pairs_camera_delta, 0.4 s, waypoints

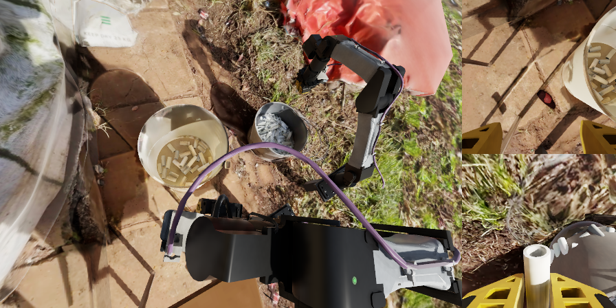R 333 -310 879, -10 33 94, 34 90 -28, 14. L -64 144 361, -65 16 74, 10 -95 30, 53. Camera 930, 24 -27 -93

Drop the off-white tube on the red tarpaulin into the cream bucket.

R: position x=-46 y=+21 z=-71 rotation rx=+2.0 ry=-2.4 rz=-9.8 grip=-14 | L: position x=-6 y=-2 z=-3 rotation rx=-0.1 ry=-1.5 rz=+0.5 grip=+1
